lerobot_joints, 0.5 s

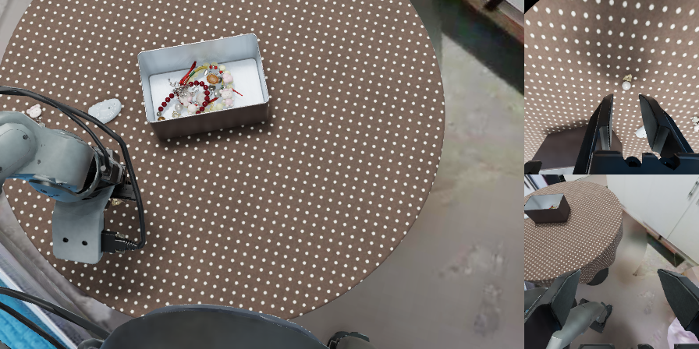R joints 20 -36 -72 -47 25 74 80, 156 -277 192, 75 35 -56, 36 -93 -10, 82. L joints -71 80 -77 -5 41 -55 -48, 230 206 40, 8 -1 -100, 2 100 -1, 26. Camera 103 7 718, 25 4 -97, 16 -99 0
{"right_j1.pos": 20.2, "right_j2.pos": -35.7, "right_j3.pos": -72.4, "right_j4.pos": -47.4, "right_j5.pos": 25.1, "right_j6.pos": 74.2, "right_j7.pos": 80.1, "right_grip.pos": 100, "left_j1.pos": -71.1, "left_j2.pos": 79.8, "left_j3.pos": -76.9, "left_j4.pos": -5.2, "left_j5.pos": 40.9, "left_j6.pos": -55.5, "left_j7.pos": -48.1, "left_grip.pos": 32}

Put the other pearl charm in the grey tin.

{"right_j1.pos": 20.2, "right_j2.pos": -35.7, "right_j3.pos": -72.4, "right_j4.pos": -47.4, "right_j5.pos": 25.1, "right_j6.pos": 74.2, "right_j7.pos": 80.1, "right_grip.pos": 100, "left_j1.pos": -68.5, "left_j2.pos": 78.2, "left_j3.pos": -76.5, "left_j4.pos": -3.6, "left_j5.pos": 45.9, "left_j6.pos": -55.0, "left_j7.pos": -44.8, "left_grip.pos": 31}
